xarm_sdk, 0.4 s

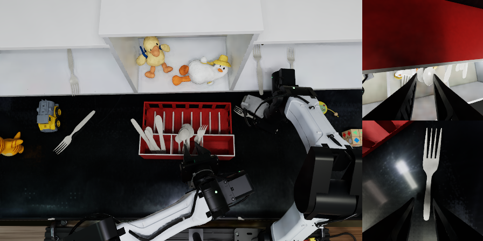R 368 -259 23, 2 7 -100, 88 -48 -1, 32. L 266 -19 128, 81 27 -53, -24 96 13, 29. Camera 147 -3 848, 27 2 -96, 0 -100 -2
right.set_servo_cartesian([368.0, -259.5, 23.0, -179.2, -4.0, 61.4])
right.set_gripper_position(299)
left.set_servo_cartesian([265.8, -18.8, 127.8, 166.5, 57.1, -177.6])
left.set_gripper_position(266)

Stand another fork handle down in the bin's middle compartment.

right.set_servo_cartesian([368.4, -259.1, 7.9, -179.6, -4.2, 61.3])
right.set_gripper_position(298)
left.set_servo_cartesian([245.4, -3.5, 200.8, 180.1, 53.5, -161.4])
left.set_gripper_position(273)
